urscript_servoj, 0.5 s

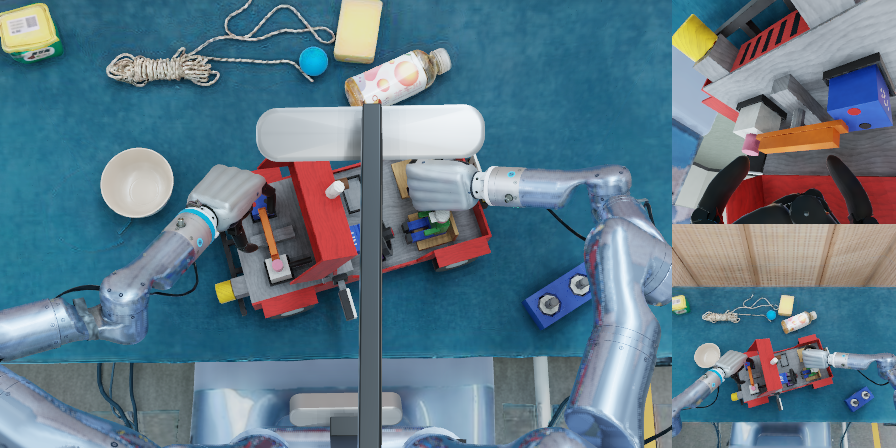R joints 64 -89 -12 -39 -132 63 -7, 450 -143 74, 21 -16 -96, -18 96 -20, 6, tips -26 101 103, -49 107 128, -53 87 95, -55 85 65, -70 83 53. L joints -32 -73 -42 -120 -5 38 86, 343 127 151, -37 -56 -74, 91 -37 -18, 56, tips 25 93 125, 45 135 141, 38 76 82, 48 75 63, 62 70 51. Camera 49 14 1346, 25 0 -97, 0 -100 0
servoj([1.1150, -1.5465, -0.2127, -0.6865, -2.2984, 1.0991, -0.1185]) # right
rq_move(240) # right
set_thumb([-0.026, 0.101, 0.103]) # right
set_index([-0.049, 0.107, 0.128]) # right
set_middle([-0.053, 0.087, 0.095]) # right
set_ring([-0.055, 0.085, 0.065]) # right
set_little([-0.070, 0.083, 0.053]) # right
servoj([-0.5545, -1.2819, -0.7317, -2.0970, -0.0836, 0.6696, 1.5053]) # left
rq_move(106) # left
set_thumb([0.025, 0.093, 0.125]) # left
set_index([0.045, 0.135, 0.141]) # left
set_middle([0.038, 0.076, 0.082]) # left
set_ring([0.048, 0.075, 0.063]) # left
set_little([0.062, 0.070, 0.051]) # left

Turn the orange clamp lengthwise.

rq_move(255) # right
set_index([-0.048, 0.107, 0.128]) # right
servoj([-0.4493, -1.2608, -0.7245, -2.0793, -0.0208, 0.5693, 1.5150]) # left
rq_move(88) # left
